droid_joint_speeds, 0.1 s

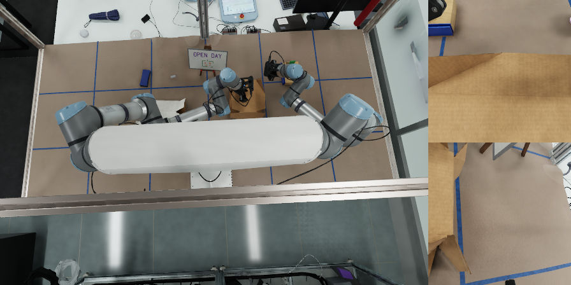R joints 54 -80 92 -35 110 -23, 610 -397 159, 48 30 -82, 88 -16 46, 0. L joints -27 -164 -51 -125 -116 12, 449 -255 145, -2 -44 -90, -100 5 0, 61. Camera -189 -24 1645, 22 0 -98, -6 -100 -1

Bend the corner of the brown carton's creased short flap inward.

[-0.14, -0.04, 0.01, 0.05, -0.13, 0.06, 1.00, 0.00, 0.00, 0.00, 0.00, 0.00, 0.00, 0.31]
